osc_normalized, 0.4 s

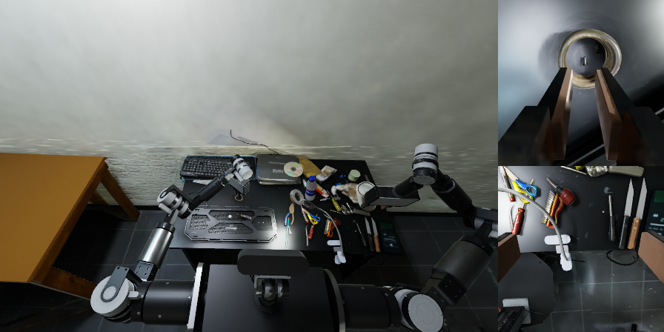R 350 -454 341, 23 -1 -97, -3 -100 1, 74. L 576 118 56, 0 0 -100, -65 -76 0, 13. Camera -112 61 1129, 64 0 -77, 2 -100 2

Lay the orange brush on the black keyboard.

[0.292, 0.116, -0.665, 0.021, 0.496, -0.291, -0.75, -0.023, 0.480, 0.283, 0.006, 0.004, -0.001, -0.14]
